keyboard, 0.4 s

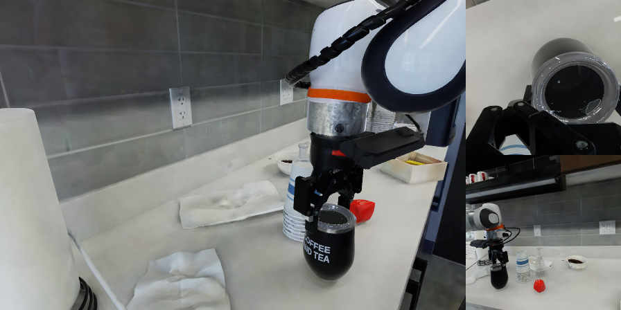R 162 268 421, 2 100 1, -84 2 -53, 81. Camera 373, -1 31 95, 100 2 0

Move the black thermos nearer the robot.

> d1 f1 x40
